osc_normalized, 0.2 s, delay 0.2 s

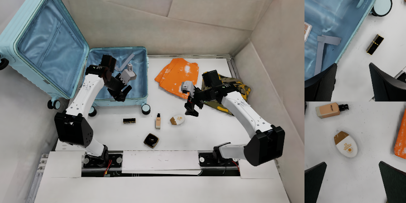R 244 -149 162, 19 67 -72, 96 -27 0, 95. L 300 210 183, 25 -38 -89, -83 -55 1, 60. Camera -195 40 927, 52 0 -85, -1 -100 -1

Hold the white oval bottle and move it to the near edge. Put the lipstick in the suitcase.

[-0.009, 0.049, -0.100, -0.068, 0.002, 0.211, -0.99, -0.077, -0.028, -0.149, -0.011, -0.011, -0.197, -0.23]
